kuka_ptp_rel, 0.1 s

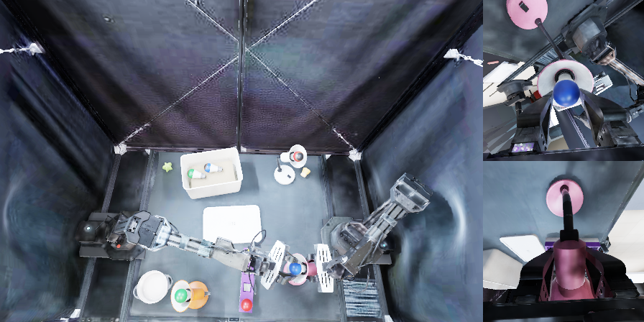R joints 46 -32 45 -19 62 -127, -130 -254 168, 1 37 -93, -100 0 -1, 34. L joints -14 32 -30 19 36 -171, -137 -204 243, -2 -80 -60, 84 -34 43, 40. Camera -219 6 1230, 44 -1 -90, 2 -100 3

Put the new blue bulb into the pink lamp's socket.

R: GRIP(0.0)
L: PTP_REL {A1 0.03, A2 0.17, A3 -0.45, A4 0.05, A5 0.46, A6 11.79}
L: GRIP(0.3)
